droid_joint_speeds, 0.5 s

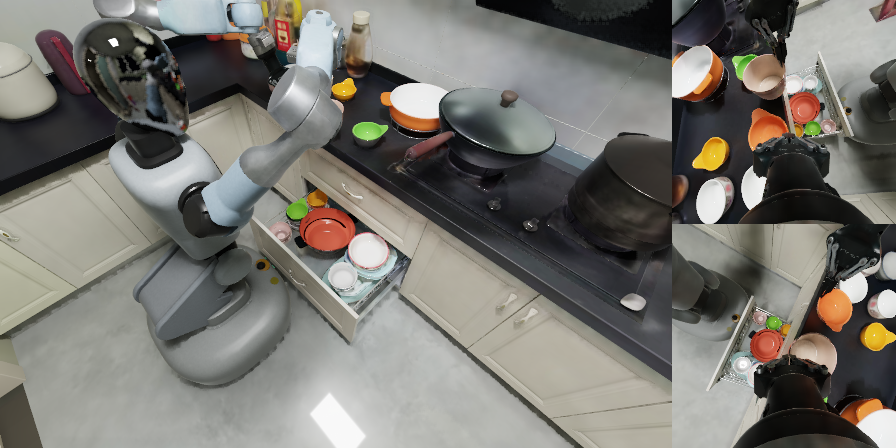R joints -94 -64 86 87 52 -19 -75, 482 -56 749, 14 17 -98, 89 41 20, 4. L joints 88 52 -72 -90 -62 14 65, 505 125 731, 19 -38 -91, -94 18 -27, 2. Camera -108 -725 1334, 43 43 -79, 72 -70 1

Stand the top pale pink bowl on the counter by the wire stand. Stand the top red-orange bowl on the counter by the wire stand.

[-0.16, -0.21, -0.08, -0.38, 0.07, 0.07, -0.04, 1.00, 0.26, 0.17, -0.09, 0.35, 0.03, -0.09, 0.04, 1.00]
